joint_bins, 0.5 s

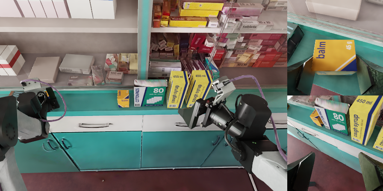R joints 2 67 33 18 -32 4, 349 -169 1085, 80 55 -23, 51 -83 -21, 83. L joints 17 125 53 58 -2 0, 506 427 926, 92 31 -25, 32 -95 -1, 70. Camera -8 14 1591, 63 -4 -78, -2 -100 3

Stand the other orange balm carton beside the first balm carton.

132 125 156 61 89 119 245 128 126 128 125 128 128 168
